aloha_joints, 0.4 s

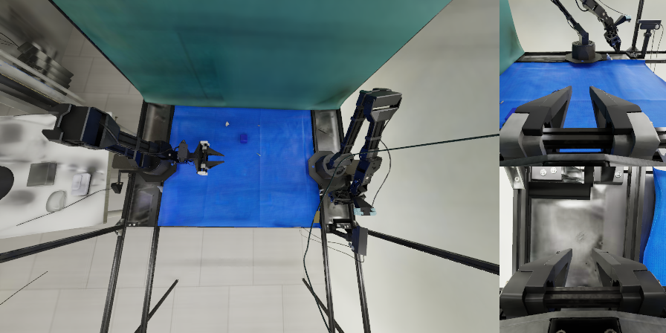R joints 102 -40 77 -4 23 13, -194 -500 55, -49 -7 -87, -6 100 -4, 22. L joints 0 2 72 0 -76 0, 1 106 164, 1 -100 4, -100 -1 -1, 19. Camera -163 2 786, 21 -4 -98, 2 -100 5
[-0.004, 0.034, 1.257, 0.001, -1.333, 0.004, 0.33, 1.776, -0.696, 1.345, -0.075, 0.397, 0.223, 0.39]

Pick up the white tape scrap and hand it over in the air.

[-0.004, 0.038, 1.266, 0.001, -1.337, -0.001, 0.32, 2.095, -0.499, 1.286, -0.712, 0.502, 1.326, 0.40]
